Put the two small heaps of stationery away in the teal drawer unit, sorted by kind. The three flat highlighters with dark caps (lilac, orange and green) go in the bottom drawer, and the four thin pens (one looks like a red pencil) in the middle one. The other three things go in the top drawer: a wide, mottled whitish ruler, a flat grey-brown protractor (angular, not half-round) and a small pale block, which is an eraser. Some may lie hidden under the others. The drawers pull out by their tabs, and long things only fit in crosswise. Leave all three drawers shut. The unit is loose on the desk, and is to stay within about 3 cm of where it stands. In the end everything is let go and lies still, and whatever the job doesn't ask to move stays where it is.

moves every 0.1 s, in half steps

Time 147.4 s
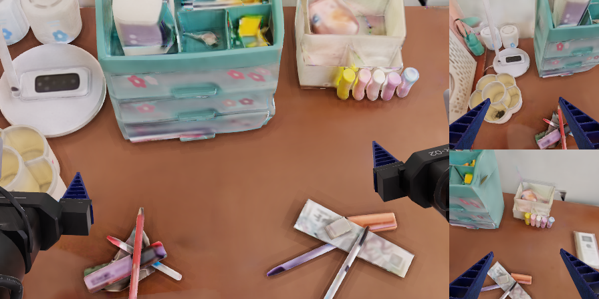C564 R554665333480557580597498526104e575661232 L444664321503556583600502495103e444662217

R504506499487510506460 L511504506482496499472
R509512497476520512460 L523508510464492498472
R509512497465528516460e505480580 L543500524450490497484e479448661
R513518496454536521460e512468595 L548506527436486497500e337348679
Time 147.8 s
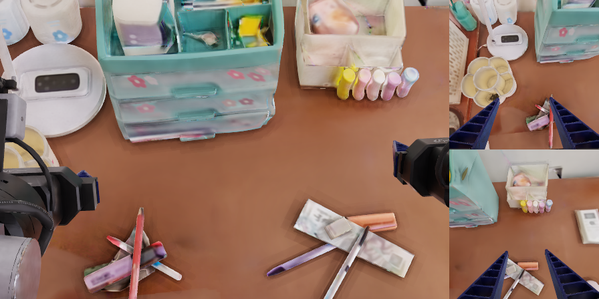C564 R555668331486572568599512507050e576658242 L451666323501578563600497502076e440654237

R514516498454536519469 L551508533443488498500
R511516496454536521485 L533534522438480506500e422336637
R520526489446538517500e632394583 L542550538482484509500e490422569
R520524489444542519500e575404574 L564560552529496509500
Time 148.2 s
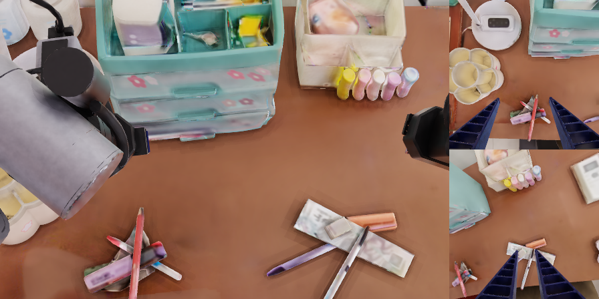C564 R557672330488590542593525474028e595643260 L461673332495588547599500512075e426634257

R498546473454528508500 L583580537535504506500
R472572453462516500500 L587576537538504504500
R456582438462510500500e484498513 L585578537538504504500
R454578439464510500500e477500514 L583580537536502504500
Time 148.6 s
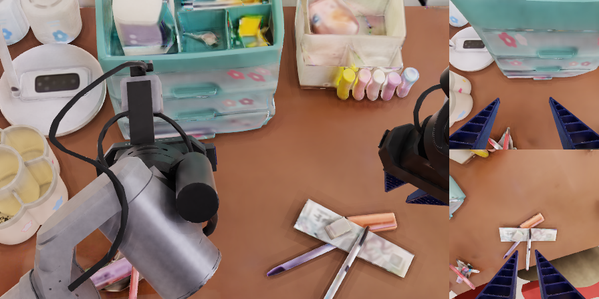C564 R551686320490598515588516455028e595639265 L479687342493569572599499510075e435645252

R455578442464512498500 L566568530530502505500
R450578439462510498500 L551558521524502504500
R460564449468508499500 L532540516516500503500
R468550460476508500500e485494514 L521528506508500503500
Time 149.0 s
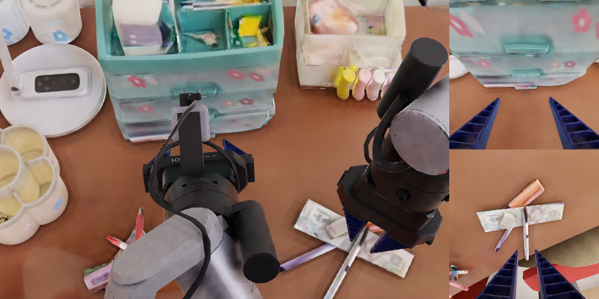C564 R542700308491599492584504446028e587641267 L489697347492557582600500510075e444650249

R480532474484506499500e502484514 L507510505
R494520487490502496500 L504506501
R497508495 Le492492509
R496502497 Le492492509
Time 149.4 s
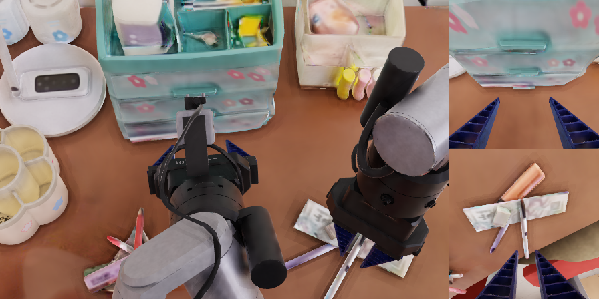C564 R540704306492599486583499445028e587639269 L490698347492556582600500510075e445650249

hold
hold
hold
hold
R498514500 L498502512
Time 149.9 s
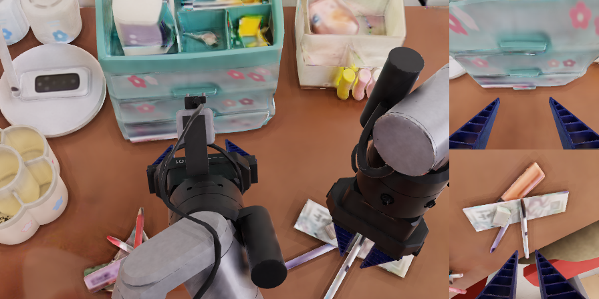C564 R540704306491599486583499445028e587639269 L489698347492556582600501510075e445649250

R498526502500498502500 L496506522
R502544500500496500500 L496508536
R502552500500494500500e503492505 L497510544
R501546496e505488509 L495508540
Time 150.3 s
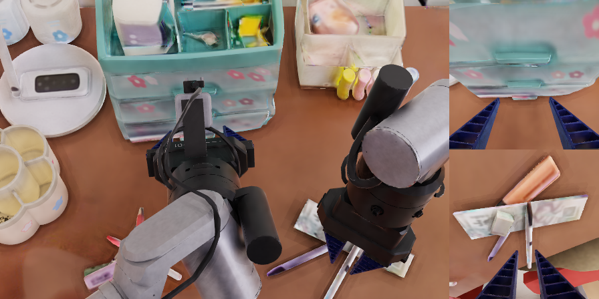C564 R539713306490598486585501447028e586640269 L489700354492556582600501509075e448647253

R510536504 L495508532
R504522503500498498500 L496504522e503482519
R502514500 L498500514e499484518
R502506502 L499498508
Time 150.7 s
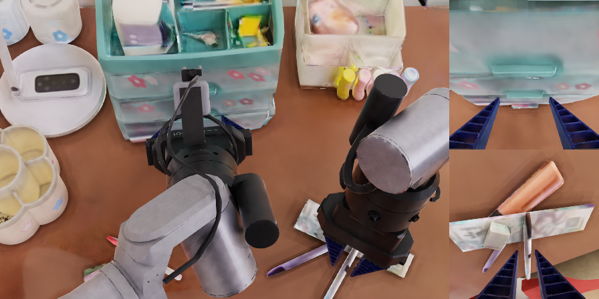C564 R540717306491599486585500448028e586639269 L488701358491556582600500510075e449644257

R502504502
R502502500
hold
hold
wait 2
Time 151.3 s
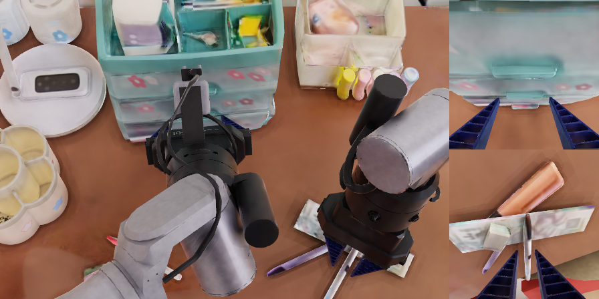C564 R540717306492599486585500448028e586639269 L488701358492556582600501510075e449644257

R500500500500498500473 L500500500500500498465
R500500500500498500473 L500500500500500498465
R502500500500500500486 L500500498500500500479
R500500500500500500492 L502500498500500500485
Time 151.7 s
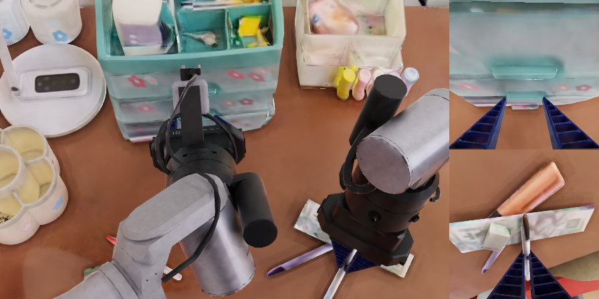C564 R540717306492599486586500449009e586639269 L488701358492556583600500510056e449644257

R500500500500500500492 L502500498500500500485
R500500500500500500492 L500500500500500500485
R500472502 L503500482494500499490
R500444502 L504500464490500498490
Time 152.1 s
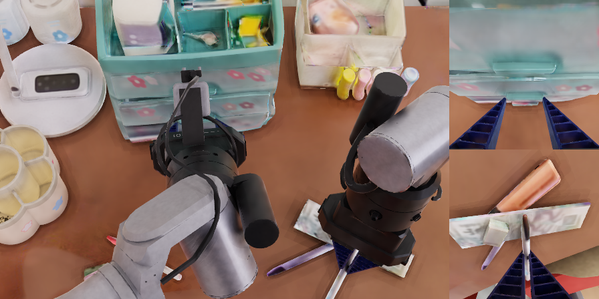C564 R540714306492599485586499449009e587639269 L488701356492558581600500510056e448644256

R492426525506526503492 L507500444486500498490
R487424538509550506492 L510500433482500497490
R486428546511560508492e538476502 L508500428480500497490
R486432548511564508492e536476502 L508500428480500497490
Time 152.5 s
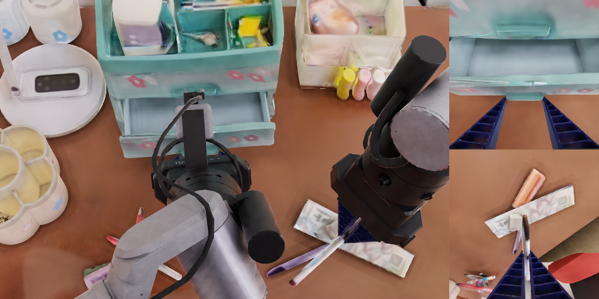C564 R537699314485599495560506420009e592635270 L490701342492568573600501510056e444646254

R487432551513562506492 L508500441484500497490
R481432550515562509492 L508500455488500498490
R487444542511552506492 L505500470492500497490
R490454533507542505492e511482508 L503500480494500497490
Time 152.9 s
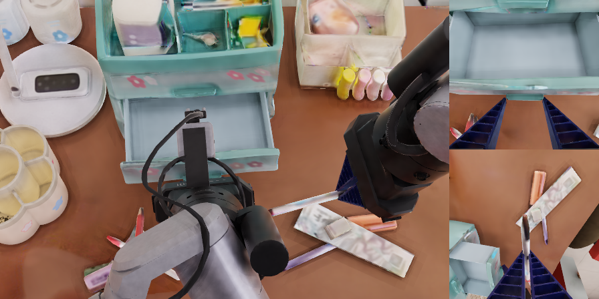C564 R535687323481598511521514403009e594634270 L491701333493574567599500510056e442647252

R492470521505528505492e515478509 L502500490
R498480514506514501492
R497492504502506500492
R500496502
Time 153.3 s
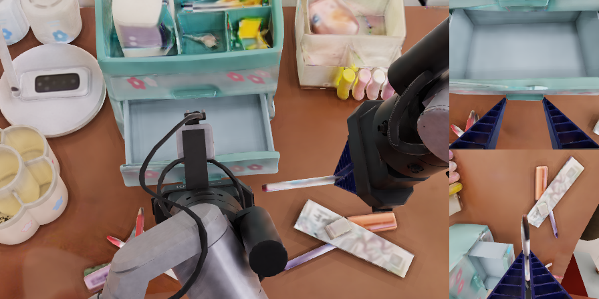C564 R534683326481597515510517402008e596631271 L491701333493574567600500510056e442647252

hold
hold
L502500500500500500514
L502500500500500500513
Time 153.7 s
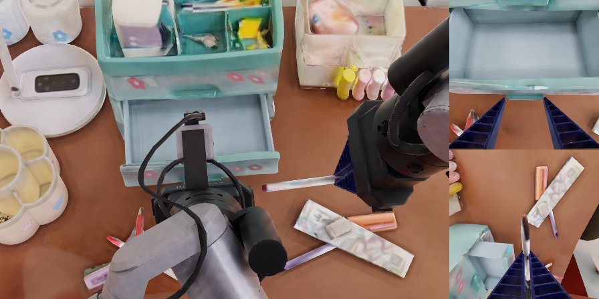C564 R534683326481597515510517402009e596631271 L491701332493575566599500510063e442647252

L502500502502500500509
L500500502
hold
hold
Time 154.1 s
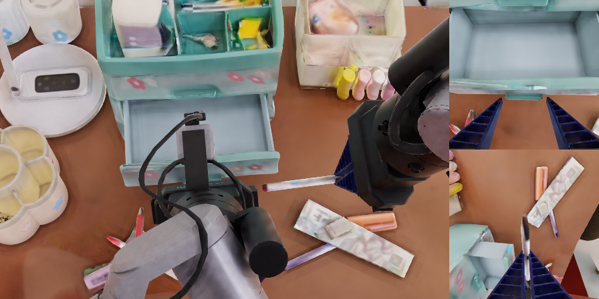C564 R534683326481597515510517402009e595631272 L491701333493574567599499510068e441647252

R474500512504500501492 L497482481498502502500
R447498525508500501492 L494466462494502499500
R413498536514498502492 L468474462469510493500
R399498546518500501492 L439490467444516486500
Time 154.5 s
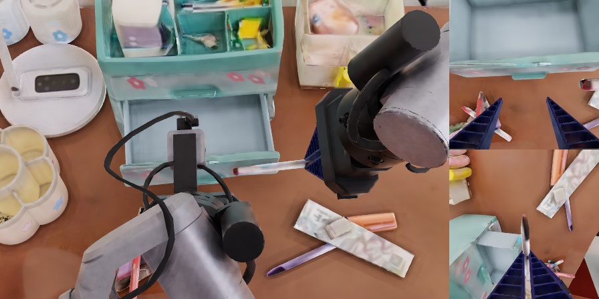C564 R522683332481595523510525404009e587631275 L487699324500586551600498503068e436644253

R391498544518500501492 L418484484442514486500
R393498547518498503492 L418488482439514488500
R395502547518498503492 L429492486449510491500
R397504547518500501492 L442492492461506491500
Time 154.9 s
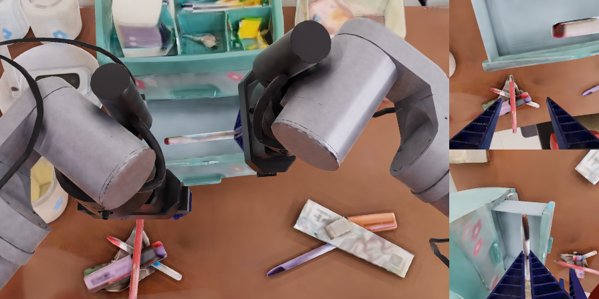C564 R500682343479591536509539408009e571631279 L473697319512599512599488494068e430634259

R430534543512500500492 L463496492475504494500
R465562541 L472498497484500497500
R495568532 L490498498492500499500e494476513
R496552522 L497498504e488478510
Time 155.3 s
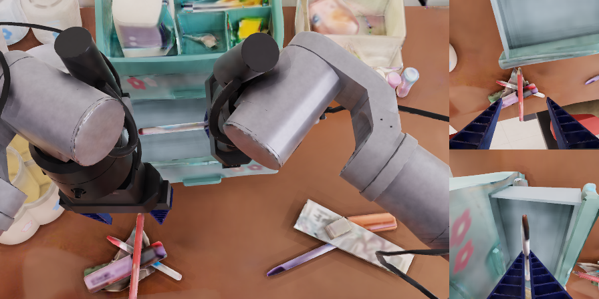C564 R493693350479589539509542410009e561631279 L469697317515599501599485494068e430630263

R500536514 L495500503
R499522508
R495510503
R496504501
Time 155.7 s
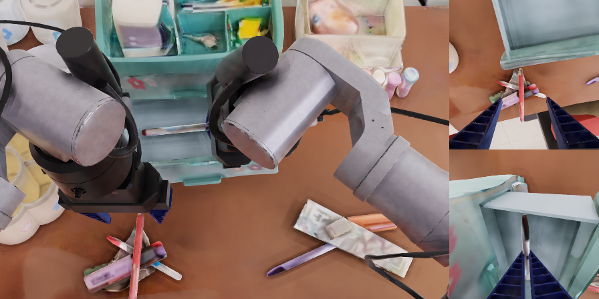C564 R493697352479590539509542410009e559631279 L469697318514599501599486494068e429628263

R496500499
R496500499
R496500499
R496500499
hold
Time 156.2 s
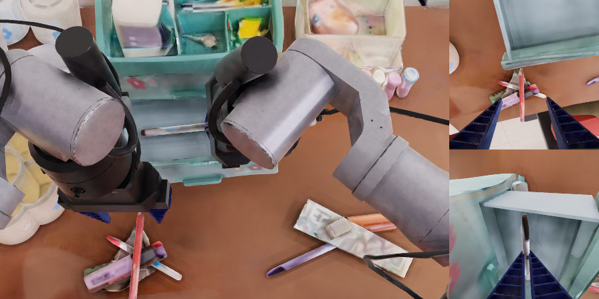C564 R492697352479590539509542410009e559631279 L469697318514599502599486494068e429628263

hold
hold
R498500500500500500514 L500500500500500500460
R498500500500500500508 L500500500500500500460
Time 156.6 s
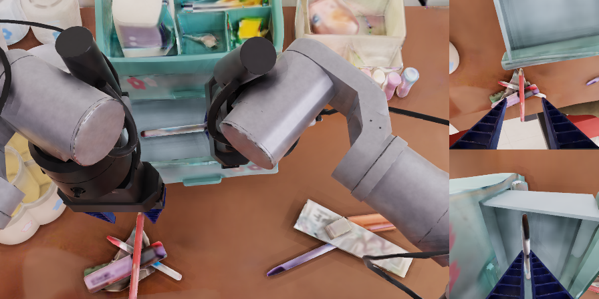C564 R492697352479590539509542410014e559631279 L469697318514599501599486495044e429628263

R500500500500500500505 L500500500500500500474
L500500500500500500493
hold
hold
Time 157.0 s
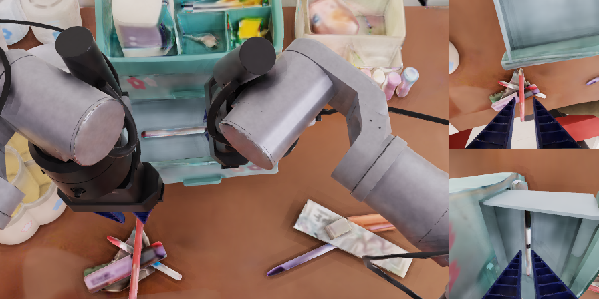C564 R492697352479590539509542410017e559631279 L469697318514599501599486495027e430628263

hold
R502474488
R502450476
R512430464498506502500 L500528502497502516500
R524424455496512501500 L500556502497502532500
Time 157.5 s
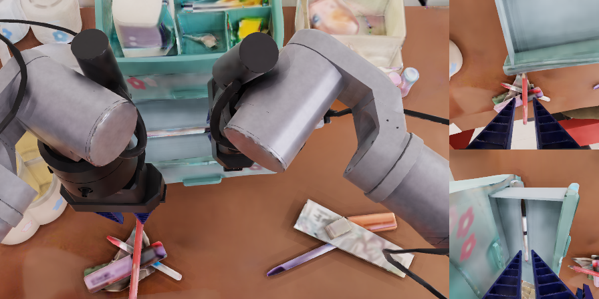C564 R495686346481590538506540409017e564631279 L468701318506600501600494494027e432628264

R553452452487532502500 L505556497498502522500
R576484448477552504500 L500546498499502506500e515502505
R590510448473560502500 L496534499e504500503
R585518452475560502500 L496520499
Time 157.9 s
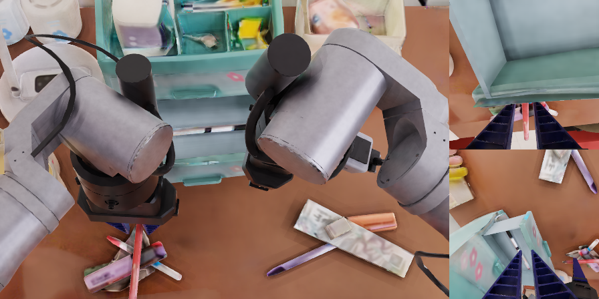C564 R510684335492596528470525408017e571634277 L469709318500600500600500494027e437629266

R583534451475560502500 L500508500
R583546453475560504500
R581552453473560503500e542516479
R583552455473560502500e546510481
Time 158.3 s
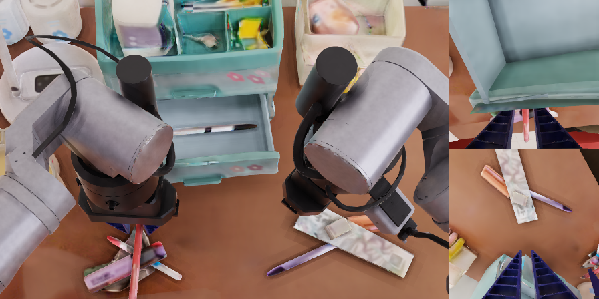C564 R527693326499599511431507428017e578639272 L469710318500600500600500494027e437629266

R569544463478548500500
R554538467482540501500
R536524480488528500500
R525516486492516501500e530486503
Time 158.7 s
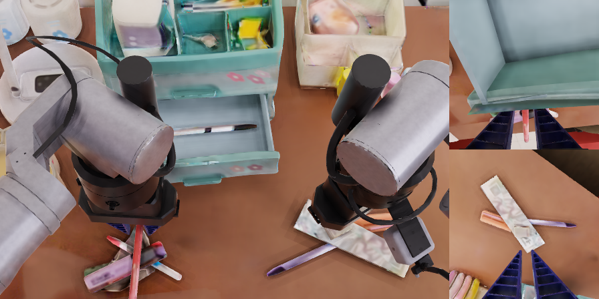C564 R537700320499600500415499447017e582641269 L469710318500600500600500493027e437629266

R513506494496508499500e527482509
R510500502
hold
hold
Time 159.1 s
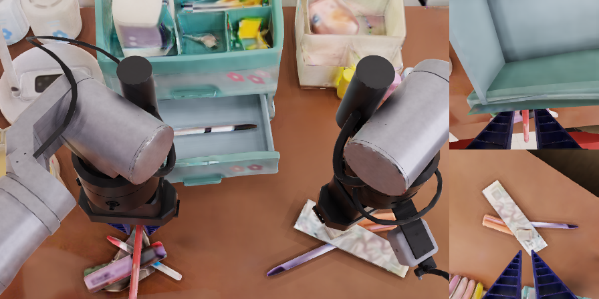C564 R538700320500600499414500449017e585639270 L469710318500600500600500493027e437629266

hold
R500500498500500500531 L500500500500500500473
R500500498500500500531 L500500500500500500473
R500500500500500500518 L500500500500500500487
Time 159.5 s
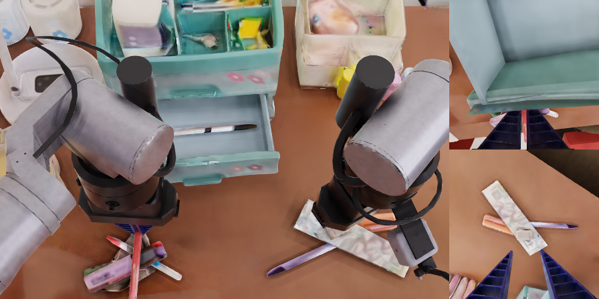C564 R538700319500600499414500449045e585639270 L469710318500600500600500493009e437629266

L500500500500500500492
L500500500500500500492
L500500500500500500492
hold
R500510500 L500472502
R500518500 L502444502
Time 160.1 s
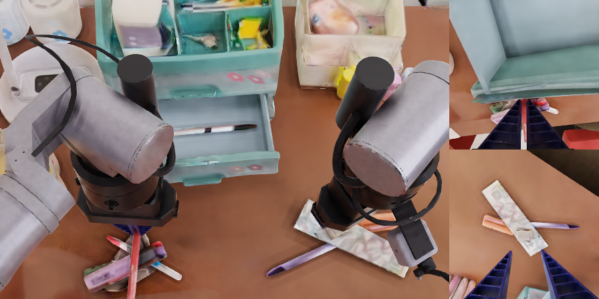C564 R538701320501600499414500449046e585639270 L468707317500600499600500493009e436629266

R502528500500502502500 L512432512505476493492
R502534500e512494500 L520436514510452488492
R502538498500502500500e512492502 L522444512511442486492
R506534503500504498500 L526448513511440484492
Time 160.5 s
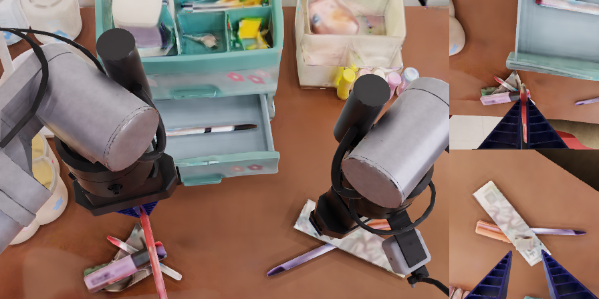C564 R539708320500600499413499450046e587639269 L473695320507600507595491529009e432627265

R504528503 L526452517513440484492e471496489
R502524500 L523454518513438484492e473496489
R500516500 L518460523511440484492
R498510500 L517466529513440484492
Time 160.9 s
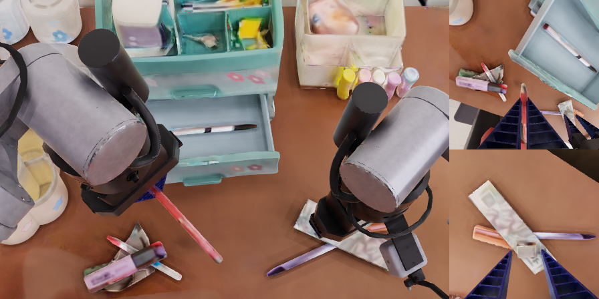C564 R539712320500600499413499451046e586640269 L477686325512597520570477568009e428628263

R498506500 L512474537513438484492
Re507490507 L514480539511440484492
Re509486510 L506488546511438484492
R503498505 L503492551513438484493
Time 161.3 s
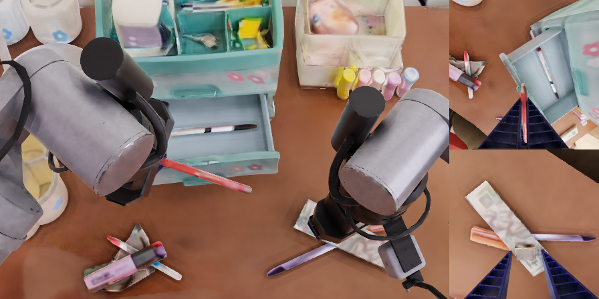C564 R539713319500600499413499451046e587638269 L478683334510593534528464589008e430631261

L502500549511438484493
L502504549511438484493
L498530546506462489493
L497554542503486494493
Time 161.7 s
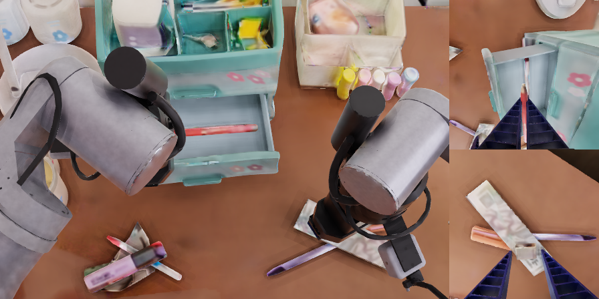C564 R539713320500600499413499451046e587638270 L479687345505590543493457590008e436635261

L490556533500494500493
L497550520
L497532516
Re507490507 L496518510
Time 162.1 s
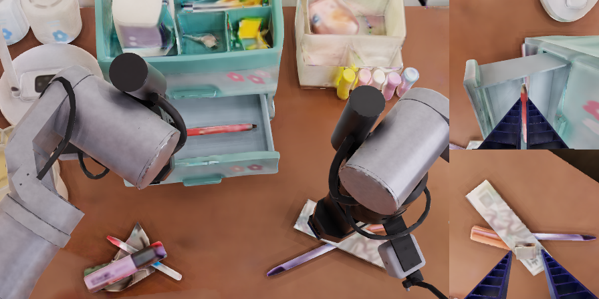C564 R539713320499600499413499451046e587638270 L478696348504590543492458590008e439636262

Re507490507 L497506506
hold
hold
hold
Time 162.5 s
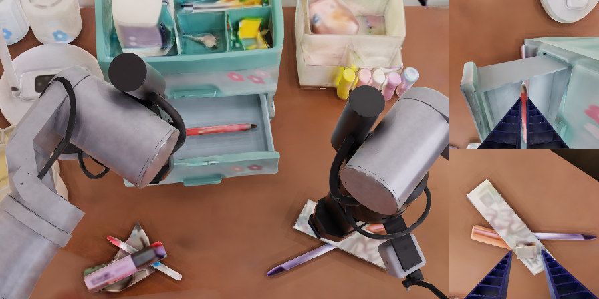C564 R539713320500600499413499451046e588637270 L478696349504590543491458590008e440636262

hold
hold
hold
hold
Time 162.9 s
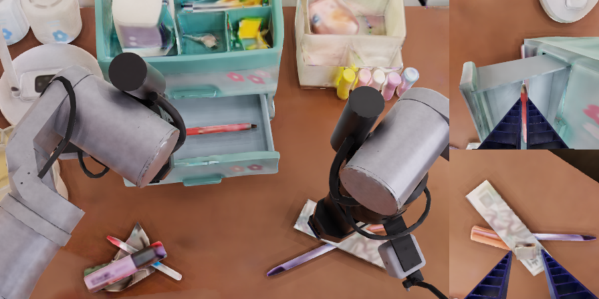C564 R539713320500600499413499451046e588637270 L478696349504590543492457590008e440636262

R500500500500502500460 L500500500500500500514
R500500500500502500460 L500500500500500500508
R500500500500500500468 L500500500500500500505
R500500500500500500470
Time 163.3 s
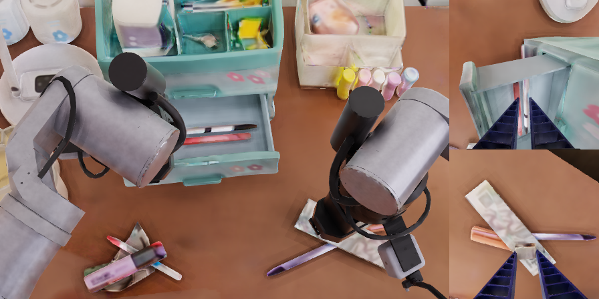C564 R539713320500600499412499452031e588637271 L478696349504590543492457590017e440636262

R500500500500500500470
R500500500500500500470
hold
R500472500 L502474488
R500444502 L504448476
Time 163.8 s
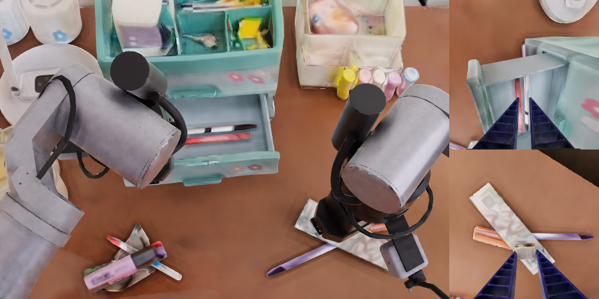C564 R539710319500600498412499452031e589636271 L478693347504590543492458590017e439636262

R494422509508474501490 L508434465503510505500
R492416511511450504490 L510434455504518511500
R490416510513440504490 L516460456506536525500
R490420512515436505490 L519486463508552538500
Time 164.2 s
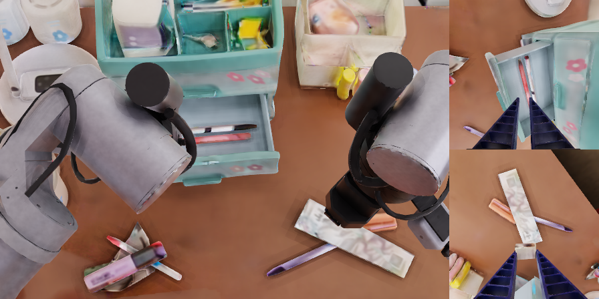C564 R538693321497600505436502423030e594628274 L480683339500589545516455588017e434634261

R490420510515434505490 L517498462509554542500
R490420512515434507490e533446512 L515498462509554540500
R487420514517434507490e529446511 L518504465509556540500
R491422515517436505490 L519506471509554540500
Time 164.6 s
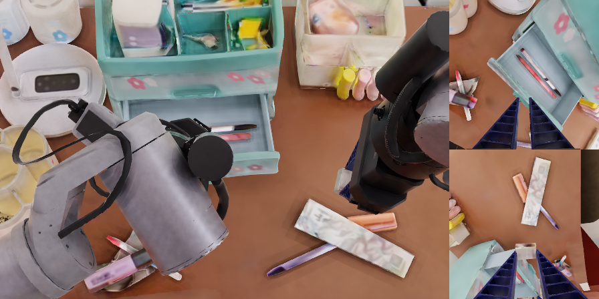C564 R535677323488598513481510402030e600619276 L483683332493585553562462569017e432632262

R490434510513448504490 L522514475507554540500
R492444511510460504490 L521518481509556540500
R495464505506472501490 L523526486509556540500
R499478506506484501490 L524532488509554542500
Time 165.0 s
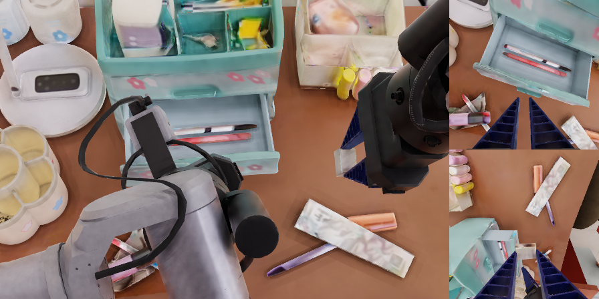C564 R534667325482597515508516402030e602614277 L488688329492578562593483534017e432630263

R500492500502492500490 L519528493506544534500
R500496500e506484501 L515524493504536525500
Re506484501 L507514497505522517500
L505510497502512511500
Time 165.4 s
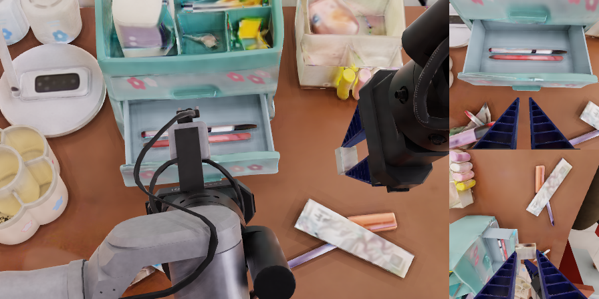C564 R534666325482597515510517402030e603612277 L491692328494575566599498511017e434629264

L504504499501506506500
L500500500
hold
hold
hold
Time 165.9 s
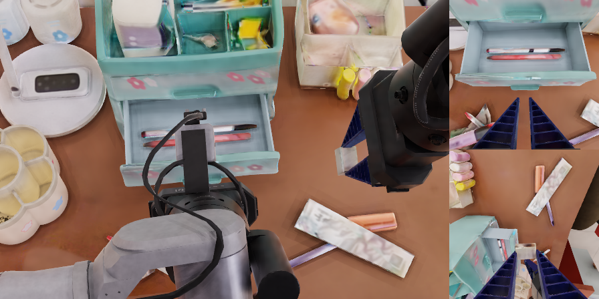C564 R534666325482597515510517402030e603611277 L491692328494574567600500509017e435629265

L496510524506500501540
L494520548514500500540
L491520565518498501540
L489514575520498503525
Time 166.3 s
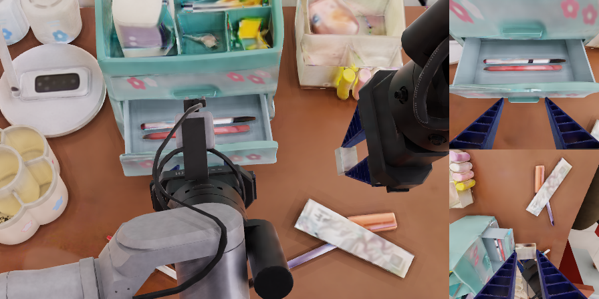C564 R534666325482597515510517402030e603611277 L491694339493566575600500509067e437631265

L486506583524498504512
L485502585524498502500
L487504563512498502500
L491502543e516506501
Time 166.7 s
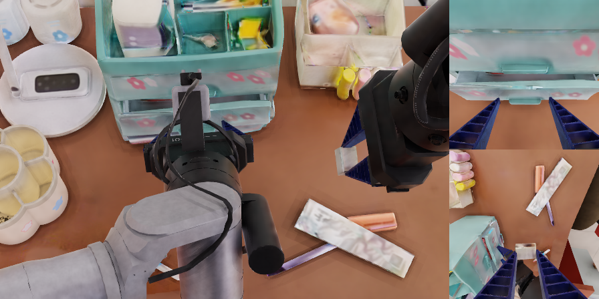C564 R534666325482597515510517402030e603611277 L489695354492556582600501509074e441632265

L495500530e510506500
L494502523
L495502515
L498498510
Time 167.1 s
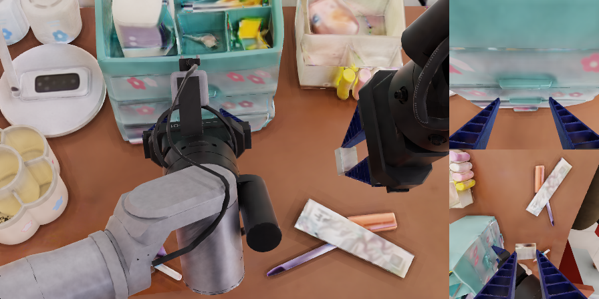C564 R534666325482597515510517402030e603611277 L488695358492556582600501510074e443632266

L499498504
hold
L502480490
L504460476
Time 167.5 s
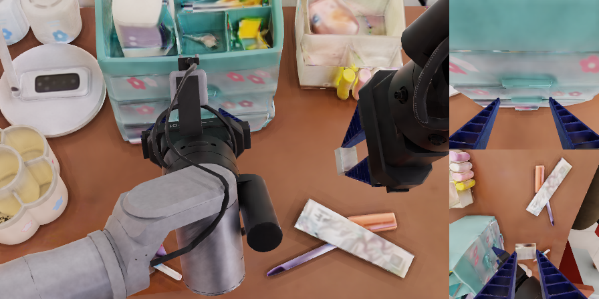C564 R534666325482597515510517402030e603611277 L487693356491556582599501510074e442632266

L506454491
L504460511
L499474518
L500488514
